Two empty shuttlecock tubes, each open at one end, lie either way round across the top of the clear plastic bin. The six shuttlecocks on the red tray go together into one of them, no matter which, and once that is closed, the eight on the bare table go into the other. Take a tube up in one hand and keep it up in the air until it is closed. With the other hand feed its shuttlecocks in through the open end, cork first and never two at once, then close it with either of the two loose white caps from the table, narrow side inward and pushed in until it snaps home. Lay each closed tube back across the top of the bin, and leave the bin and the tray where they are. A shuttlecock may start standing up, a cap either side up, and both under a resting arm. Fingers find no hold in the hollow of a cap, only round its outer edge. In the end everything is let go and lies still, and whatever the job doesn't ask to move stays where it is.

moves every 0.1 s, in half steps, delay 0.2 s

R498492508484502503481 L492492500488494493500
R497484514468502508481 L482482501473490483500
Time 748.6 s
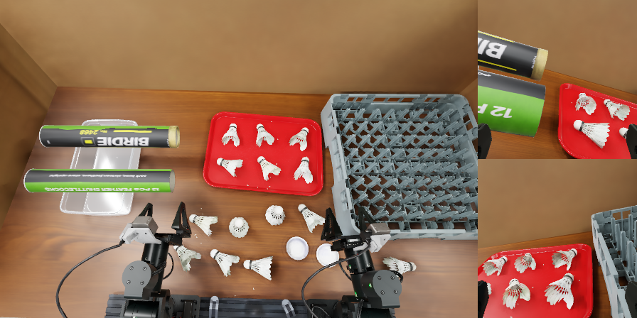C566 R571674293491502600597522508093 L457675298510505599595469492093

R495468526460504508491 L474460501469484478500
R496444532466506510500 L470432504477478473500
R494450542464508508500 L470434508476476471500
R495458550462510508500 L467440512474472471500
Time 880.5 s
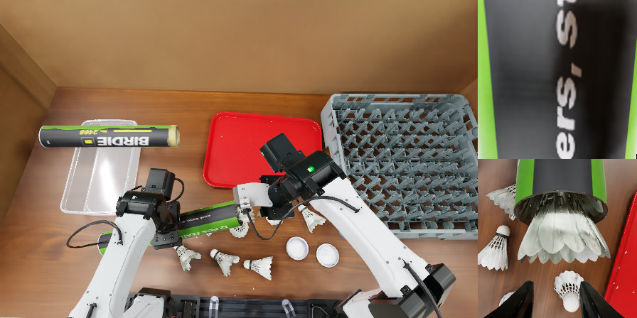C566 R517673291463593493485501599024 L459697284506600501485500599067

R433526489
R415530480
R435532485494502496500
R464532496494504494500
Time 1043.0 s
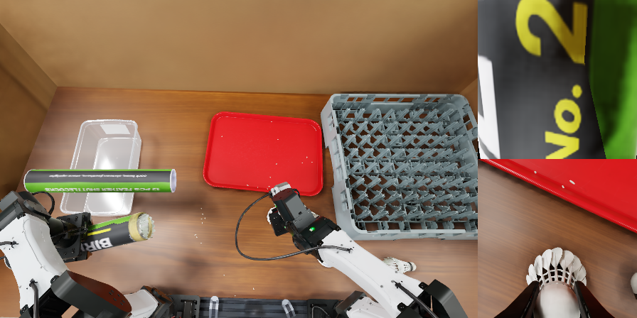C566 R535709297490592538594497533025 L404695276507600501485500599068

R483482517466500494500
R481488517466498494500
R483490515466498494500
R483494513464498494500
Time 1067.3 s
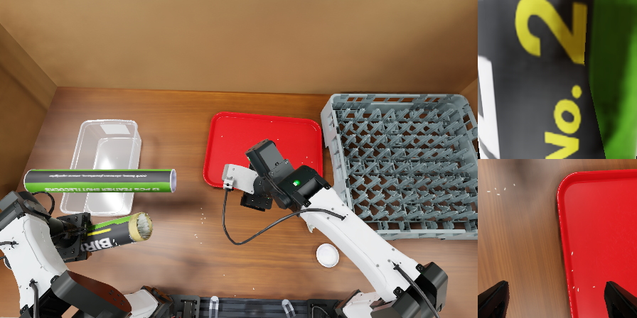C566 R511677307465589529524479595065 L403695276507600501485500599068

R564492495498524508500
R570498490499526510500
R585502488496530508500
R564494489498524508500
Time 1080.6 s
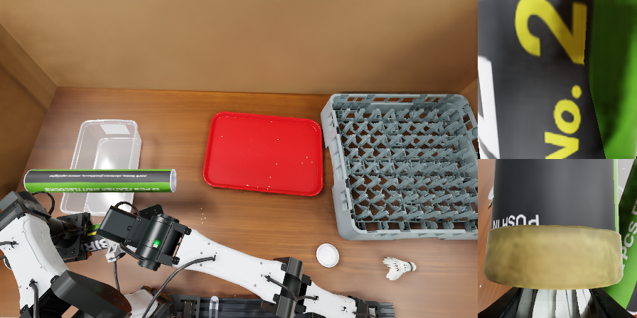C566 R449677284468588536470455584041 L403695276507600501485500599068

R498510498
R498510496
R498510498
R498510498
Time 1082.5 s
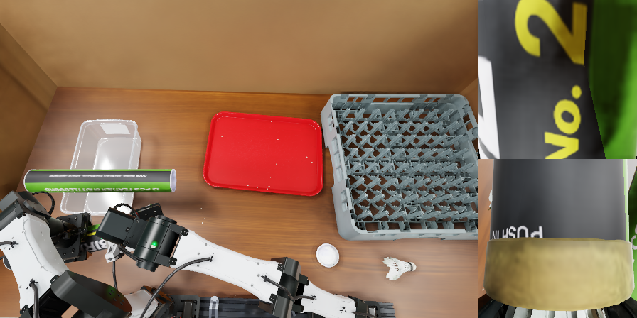C566 R449681284471589536471457585080 L403695276507600501485500599068

R516450491499496512500
R529428484497494518500
R553410481495490524500
R565396487494486530500
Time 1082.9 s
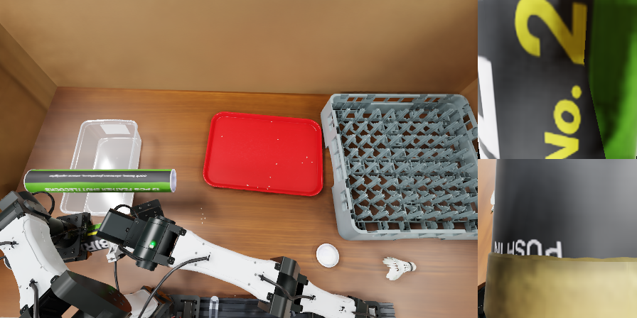C566 R449681283471589535471457585083 L403695276507600501485500599068

R554420491493488522500
R536456500495492510500
R516490501496496504500
R510504499
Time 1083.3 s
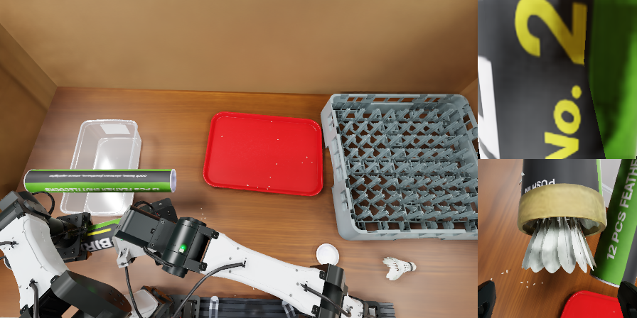C566 R456668281458585533473454584083 L403695276507600501485500599068

R510498501
R510490501
R510488503
R508484504
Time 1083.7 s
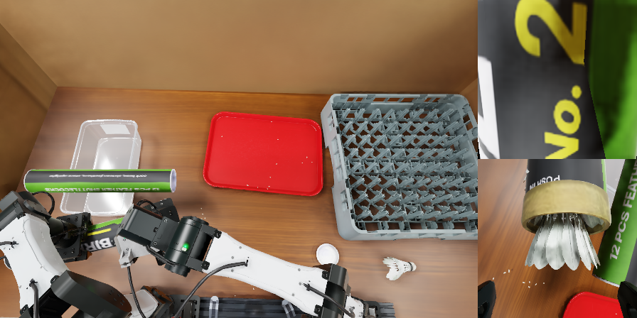C566 R456670280458585531471455585083 L403695276507600501485500599068

R504484504
R502490502
hold
hold
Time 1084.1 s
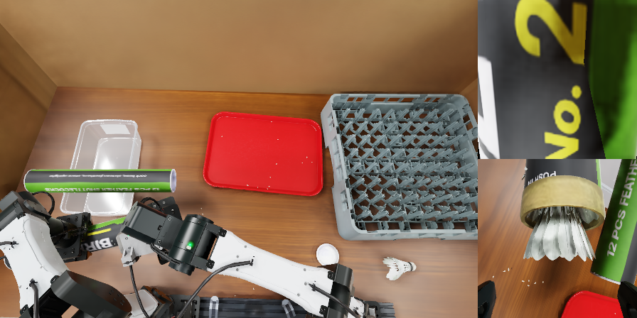C566 R458668280456585530472455585083 L403695276507600501485500599068

hold
R500514508498498502460
R499528516498496504460
R499538518496496502460
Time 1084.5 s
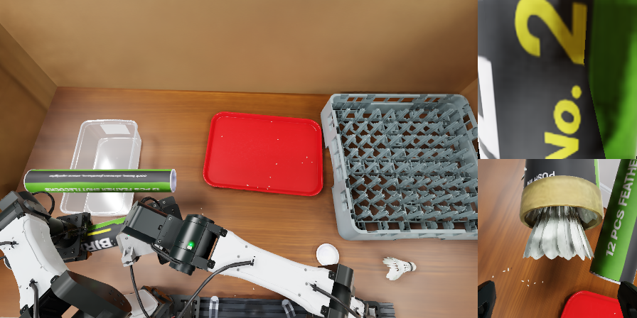C566 R457668281455584530472455585063 L403695276507600501485500599068

R497538514496496502465
R476534503496496502477
R458534494498496500494
R433536487
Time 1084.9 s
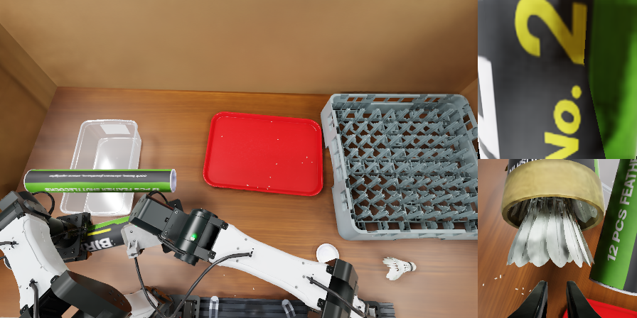C566 R457673284453583529473455585012 L403695276507600501485500599068

R411544487
R429546482
R457538480
R479524489
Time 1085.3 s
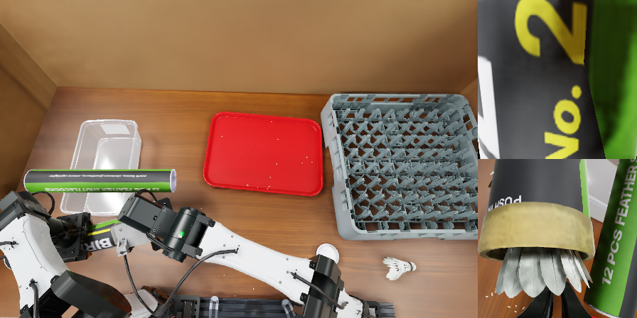C566 R448675285451582529472454584008 L403695276507600501485500599068

R507490490498502500500
R535470484496500502500
R563454485496498506500
R575432484497494512500
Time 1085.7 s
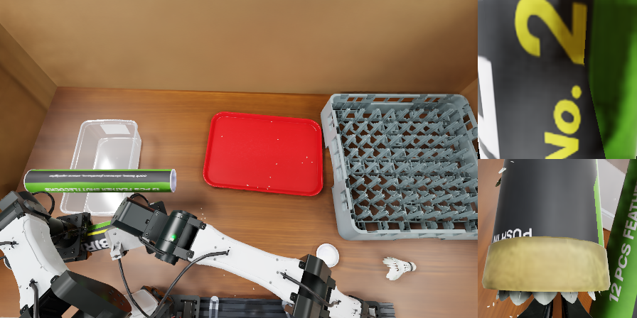C566 R447677283452583528471455584008 L403695276507600501485500599068

R552442495499496512500
R524472497498496506500
R502506494
R498524492496498496500
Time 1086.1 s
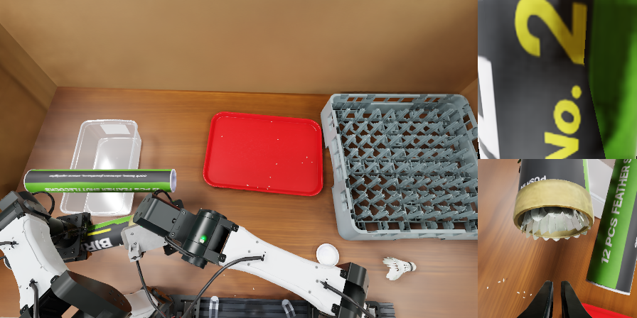C566 R458666282447580527473454584008 L403695276507600501485500599068

R496520496
R496518496
R496514496
R496514498
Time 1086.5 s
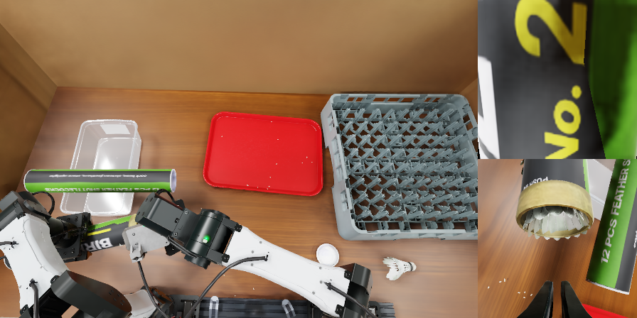C566 R458666282446580526472454585008 L403695276507600501485500599068

R496512498
R496512498
R498512498
R498512500
R498510500
R498508500
hold
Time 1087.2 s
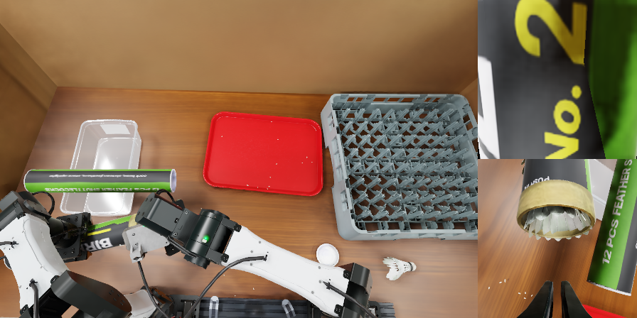C566 R458667282446581525472455585008 L403695276507600501485500599068

hold
hold
hold
R513498511498506500540
R521498523498512500540
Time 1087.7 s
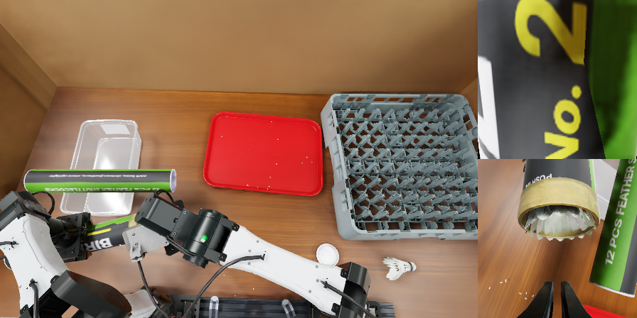C566 R458668282447581525472455585008 L403695276507600501485500599068

R528498529496514500540
R530494531496516500527
R528488529498514502515
R525488521498512502500
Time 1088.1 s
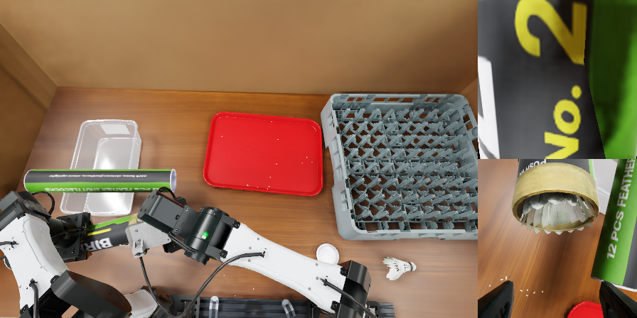C566 R459670284449582526474457586065 L403695276507600501485500599068

R525486517500510502500
R525480517500510504500
R525476519500512504500
R523470519502510506500
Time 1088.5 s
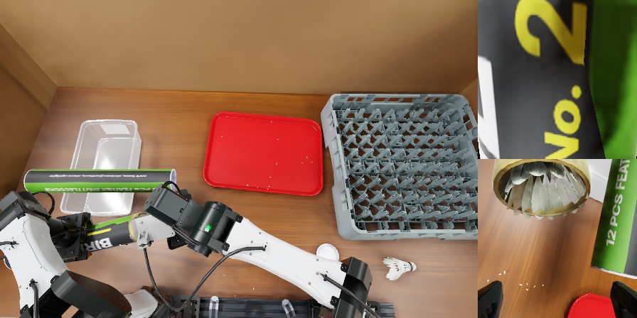C566 R461672287451583526478459588074 L403695276507600501485500599068

R519468513502508506500
R516468509504506506500
R514464507504506506500
R514464505504504506500
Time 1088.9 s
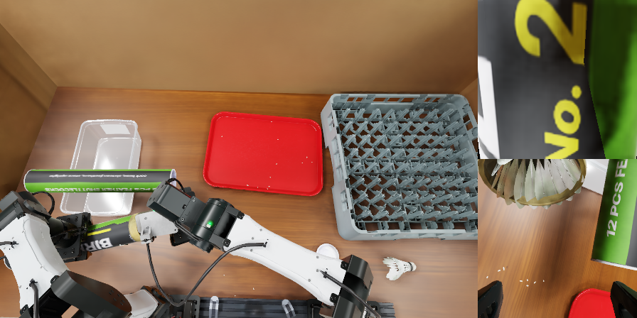C566 R463673288452584527480460590074 L403695276507600501485500599068

R514464507504504506500
R514464507504504506500
R512468505504504506500
R508478504
R506494502
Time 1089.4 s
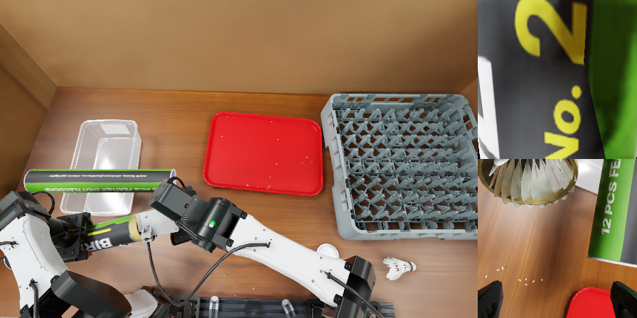C566 R464670289451582528482459589074 L403695276507600501485500599068

R502504502
R502506502
R500504500
hold
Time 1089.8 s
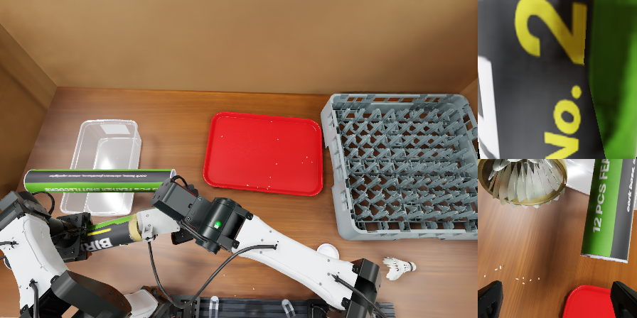C566 R464668289450581529483458589074 L403695276507600501485500599068

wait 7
R521504521498512500500
R544506542494522500500
R559502555494530500500
R565488559496534504500
R567480553496534506500
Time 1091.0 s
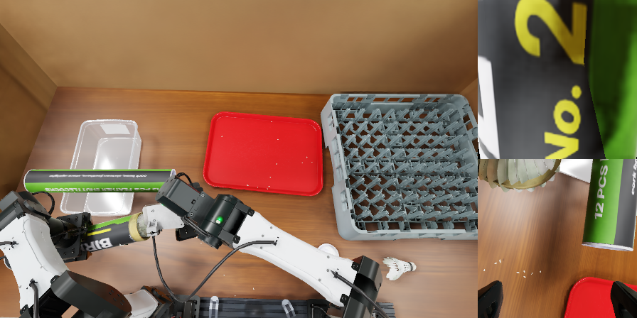C566 R468671293454583530488461591074 L403695276507600501485500599068

R564480547496532506500
R568484547494534506500
R570488544494536506500
R568490541496534506500
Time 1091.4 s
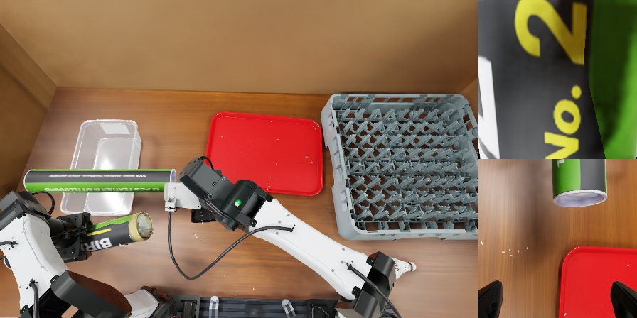C566 R479670302459584536506463593074 L403695276507600501485500599068

R570490538496534506500
R572490538496534506500
R568488537496532506500
R572490534496534506500
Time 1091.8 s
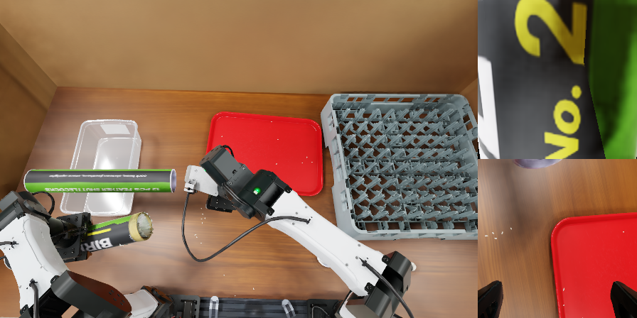C566 R491671309465585539523467592074 L403695276507600501485500599068

R576492530496536506500
R569492526498534506500
R573492524498534506500
R577492524498536506500
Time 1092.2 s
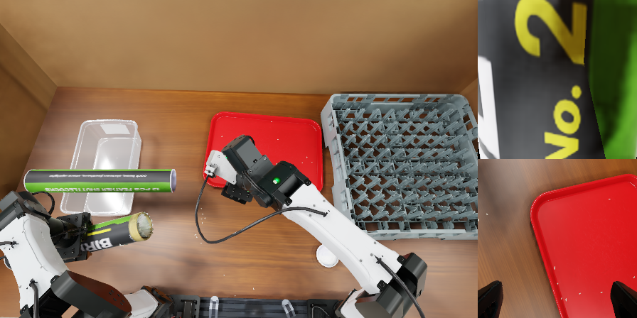C566 R504671315473586543543471585074 L403695276507600501485500599068

R571492522498534506500
R573492520498536506500
R577496516498536506500
R571496512498532504500
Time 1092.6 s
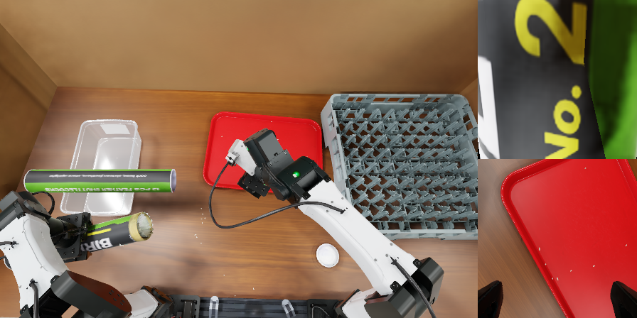C566 R515672318478586545557473578074 L403695276507600501485500599068

R575496510498534504500
R579496508500536506500
R570496506500534506500
R572496506500536506500
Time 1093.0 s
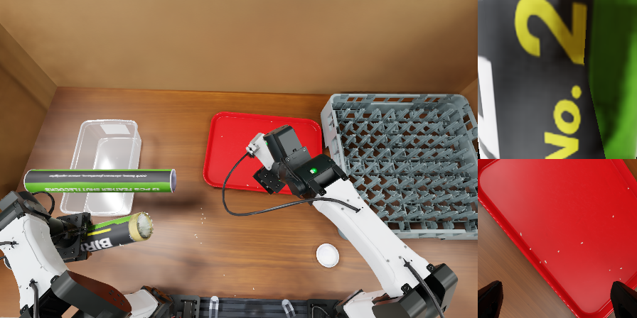C566 R527673320486587546570476567074 L403695276507600501485500599068

R576496504500538506500
R568498502500532504500
R572498498500534504500
R576500496500536506500
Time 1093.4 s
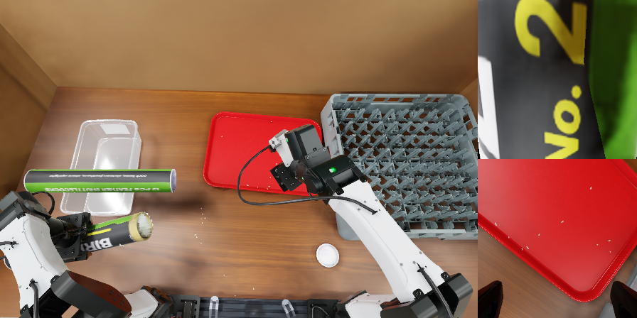C566 R539674321493588547583479552074 L403695276507600501485500599068

R568500494500532504500
R570498492500536504500
R573502488500538504500
R564502489502532504500
